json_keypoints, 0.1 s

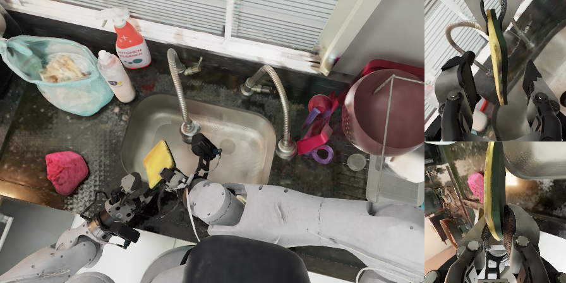R 307 197 190, 29 66 -69, -22 -65 -72, 12. L 273 238 157, 80 -55 23, -23 -64 -73, 49. Camera 187 44 1094, 24 6 -97, 23 -97 0
{"right": {"points": [272.2, 116.8, 272.9, 310.5, 207.2, 201.9, 303.3, 186.1, 178.6]}, "left": {"points": [177.3, 304.5, 129.8, 265.4, 216.0, 132.2, 281.4, 260.2, 182.6]}}

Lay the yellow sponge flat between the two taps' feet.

{"right": {"points": [271.9, 117.5, 273.6, 308.8, 203.9, 198.2, 304.3, 190.8, 183.7]}, "left": {"points": [188.5, 297.6, 134.7, 277.2, 210.7, 140.5, 291.7, 252.9, 187.7]}}
